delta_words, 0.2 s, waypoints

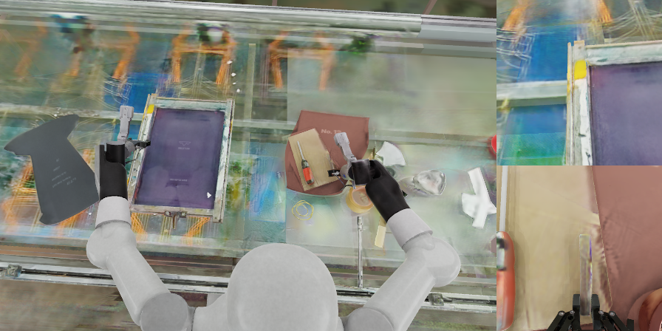R 366 1217 557, -9 90 43, 98 0 21, 12. L -432 1171 667, -1 76 65, 100 7 -6, 63. Camera 1254, 1 90 43, 100 -1 0

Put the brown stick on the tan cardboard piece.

R down 5 near 1 tipaway 0 close 12 L right 0 open 1
